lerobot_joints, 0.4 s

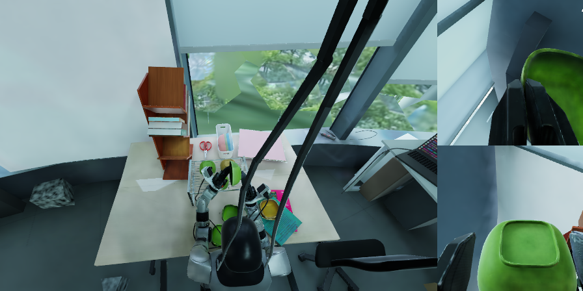R joints -32 1 10 -32 79 -2 5, 279 -51 387, 48 21 85, 87 3 -50, 69. L joints -54 3 11 4 -91 38 -25, 336 7 380, 25 -54 80, -81 34 48, 2. Camera -115 66 1021, 67 -3 -74, -6 -100 -1
{"right_j1.pos": -32.0, "right_j2.pos": 1.3, "right_j3.pos": 9.9, "right_j4.pos": -32.2, "right_j5.pos": 78.5, "right_j6.pos": -1.6, "right_j7.pos": 5.2, "right_grip.pos": 82, "left_j1.pos": -53.6, "left_j2.pos": 3.2, "left_j3.pos": 10.7, "left_j4.pos": 3.9, "left_j5.pos": -90.9, "left_j6.pos": 37.8, "left_j7.pos": -24.6, "left_grip.pos": 2}

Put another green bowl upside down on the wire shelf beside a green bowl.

{"right_j1.pos": -43.1, "right_j2.pos": 6.2, "right_j3.pos": 9.4, "right_j4.pos": -25.1, "right_j5.pos": 75.5, "right_j6.pos": -4.9, "right_j7.pos": 0.0, "right_grip.pos": 82, "left_j1.pos": -53.8, "left_j2.pos": 3.5, "left_j3.pos": 10.7, "left_j4.pos": 4.2, "left_j5.pos": -91.3, "left_j6.pos": 38.2, "left_j7.pos": -24.7, "left_grip.pos": 0}
